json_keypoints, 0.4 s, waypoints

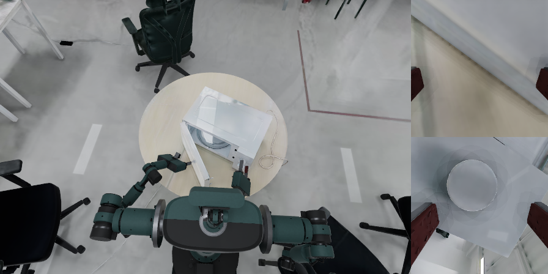R 342 -173 197, 99 -15 -1, 8 49 87, 65. L 409 163 59, 46 -57 -68, -51 -79 33, 86. Camera -115 38 1358, 47 0 -88, 5 -100 2
{"right": {"points": [223.0, -154.8, 197.7, 338.3, -193.9, 160.1, 345.1, -151.7, 234.1]}, "left": {"points": [354.5, 232.1, 140.8, 382.3, 121.1, 76.7, 436.6, 205.2, 42.1]}}

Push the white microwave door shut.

{"right": {"points": [223.1, -154.5, 197.7, 338.3, -193.9, 159.7, 345.2, -151.2, 234.5]}, "left": {"points": [367.0, 126.6, 180.3, 396.4, 14.7, 118.3, 434.0, 101.5, 70.3]}}
